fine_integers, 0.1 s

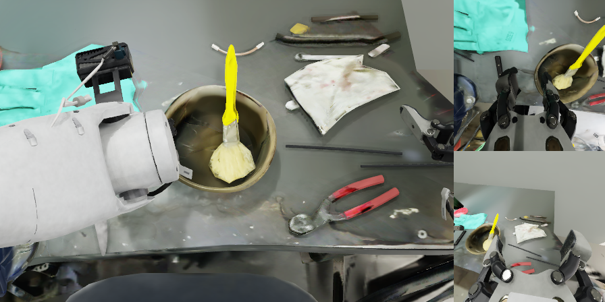R 459 -352 259, 94 24 -25, 25 -97 1, 120. L 472 43 117, 50 0 -87, 21 -97 13, 45. Camera 147 -7 875, 36 -9 -93, -4 -100 8
45940,-35231,25926,-23544,-3127,-18267,12020,47182,4309,11729,29488,3694,7860,4455

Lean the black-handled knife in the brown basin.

45940,-35231,25926,-23544,-3127,-18267,12020,46599,5525,10951,29681,3878,7077,4564
